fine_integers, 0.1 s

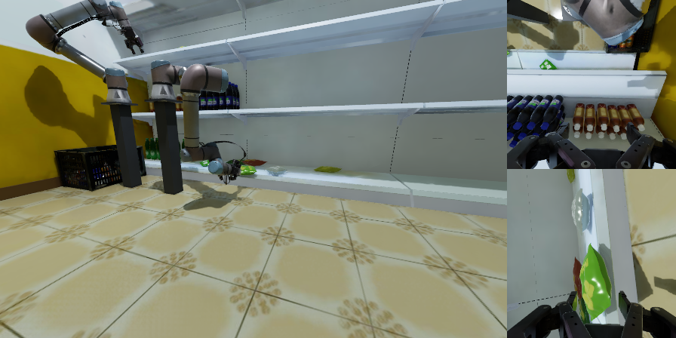R 175 -653 -920, 96 -3 -27, -26 12 -96, 64. L 262 271 -36, 47 1 -88, 0 100 1, 87. Camera -991 -1208 -608, 91 35 -23, 36 -93 0
17452,-65251,-92010,-12938,14884,-10155,6407,26163,27083,-3607,6,26562,192,8749

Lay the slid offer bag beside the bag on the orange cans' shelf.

18036,-65172,-93709,-12379,13135,-11403,6460,26164,27082,-3604,6,26562,192,8760
